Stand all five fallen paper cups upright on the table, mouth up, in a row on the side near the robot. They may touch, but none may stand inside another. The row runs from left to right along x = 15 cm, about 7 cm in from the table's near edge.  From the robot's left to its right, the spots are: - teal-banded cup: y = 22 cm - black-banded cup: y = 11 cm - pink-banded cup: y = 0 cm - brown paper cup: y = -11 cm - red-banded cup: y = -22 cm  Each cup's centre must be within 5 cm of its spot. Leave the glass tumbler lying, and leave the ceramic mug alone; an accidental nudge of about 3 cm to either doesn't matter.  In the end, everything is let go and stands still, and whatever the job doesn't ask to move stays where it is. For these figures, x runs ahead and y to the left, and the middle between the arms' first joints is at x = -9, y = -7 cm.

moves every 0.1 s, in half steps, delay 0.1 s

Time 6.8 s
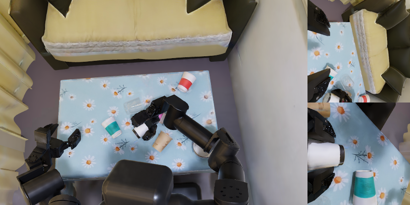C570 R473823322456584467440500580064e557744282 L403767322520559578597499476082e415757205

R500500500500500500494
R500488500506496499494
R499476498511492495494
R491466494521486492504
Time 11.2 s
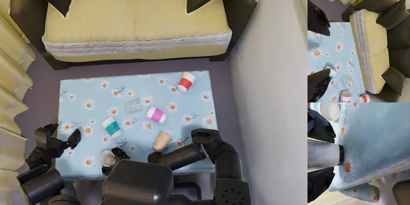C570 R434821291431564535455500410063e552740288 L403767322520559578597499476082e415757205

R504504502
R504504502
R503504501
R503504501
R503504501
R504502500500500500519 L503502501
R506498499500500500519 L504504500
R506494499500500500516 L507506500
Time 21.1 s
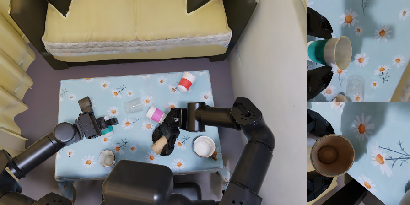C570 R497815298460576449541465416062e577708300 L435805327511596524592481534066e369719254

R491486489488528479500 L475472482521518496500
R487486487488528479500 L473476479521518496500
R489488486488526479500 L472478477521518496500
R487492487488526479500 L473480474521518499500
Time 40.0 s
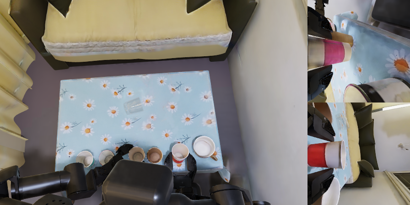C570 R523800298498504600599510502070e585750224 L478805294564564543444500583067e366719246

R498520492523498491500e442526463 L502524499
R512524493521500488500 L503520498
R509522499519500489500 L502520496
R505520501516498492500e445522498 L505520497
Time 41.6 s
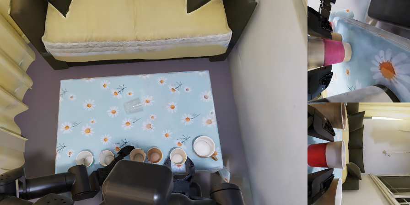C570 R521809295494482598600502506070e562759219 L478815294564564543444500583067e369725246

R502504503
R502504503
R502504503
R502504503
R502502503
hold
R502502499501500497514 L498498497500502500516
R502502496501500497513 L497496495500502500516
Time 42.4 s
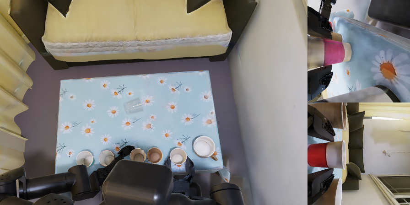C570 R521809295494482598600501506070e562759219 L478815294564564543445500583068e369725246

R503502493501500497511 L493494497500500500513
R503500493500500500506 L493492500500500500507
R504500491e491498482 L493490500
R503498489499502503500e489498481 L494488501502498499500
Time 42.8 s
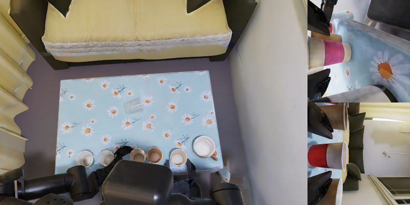C570 R521809293493482598600500507082e562759219 L477815293564564542445500584083e368723245

R508498471 L485478495
R507494458 L476468487
R506486456 L471460483
R509480464 L476456487
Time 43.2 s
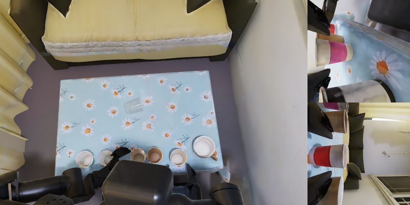C570 R521808285494483598600501506083e562757213 L473809290564564543445500583083e365719242

R506482475 L481466493
R505458481e517472443 L485454495
R505434481e532456422 L484434493
R512454486 L491450501
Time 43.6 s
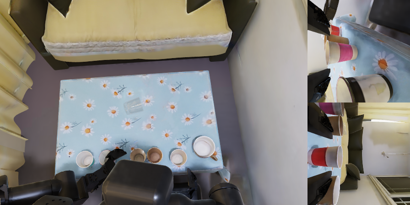C570 R521802281493483598600501507083e565754206 L470802287564564542445500583083e362713238

R506482499 L497480507
R503494505 L499496505
R503498505 L500496504
R505498504 L500496504
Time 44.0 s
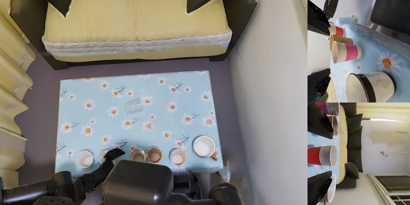C570 R522798279494483598600502506083e568750200 L469798287564564543445500583083e360709236

R505498504 L500496504
R502498503 L499498503
hold
hold
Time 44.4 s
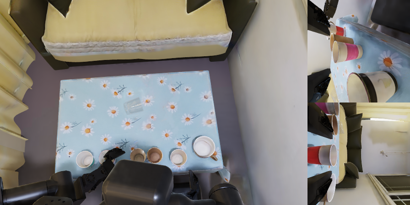C570 R522798279494483598600501506083e568750200 L469798288564564543444500583083e360709236

hold
hold
hold
hold
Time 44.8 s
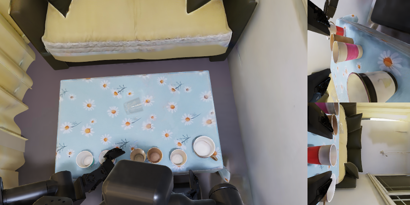C570 R522798280494483598600501506083e568750200 L469798288564563543444500583083e360709236

hold
hold
hold
hold
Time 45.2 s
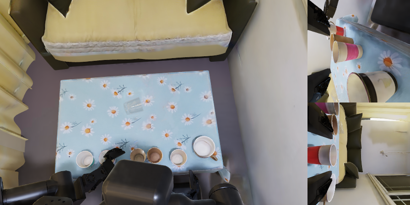C570 R522798280494483598600501506083e568750200 L469798288564563543444500583083e360709236

hold
hold
hold
hold
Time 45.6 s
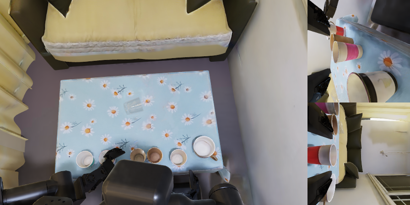C570 R522798280494483598600501506083e568750200 L469798288564563543444500583083e360709236

done
